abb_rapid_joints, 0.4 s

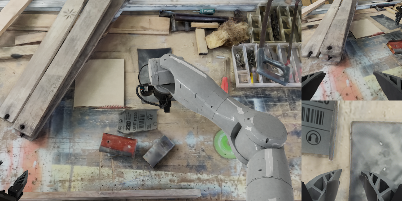R joints -29 -73 15 -63 -18 39 75, 490 -71 15, 4 1 -100, 100 4 4, 34. L joints 134 -72 -147 -121 -12 27 -69, 254 398 152, 73 -33 -59, -41 -91 1, 79. Camera 74 9 1066, 37 -3 -93, -8 -100 0
T_ROB_R: MoveAbsJ [-29.1,-72.8,14.9,-62.5,-17.5,39.0,74.6], vmax, fine, tool0;
T_ROB_R: g_MoveTo 33.6;
T_ROB_L: MoveAbsJ [133.5,-72.4,-147.5,-120.8,-11.7,27.4,-69.0], vmax, fine, tool0;
T_ROB_L: g_MoveTo 78.8;

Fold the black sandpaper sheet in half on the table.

T_ROB_R: MoveAbsJ [-29.6,-73.1,14.8,-61.7,-17.5,38.6,73.9], vmax, fine, tool0;
T_ROB_R: g_MoveTo 33.5;
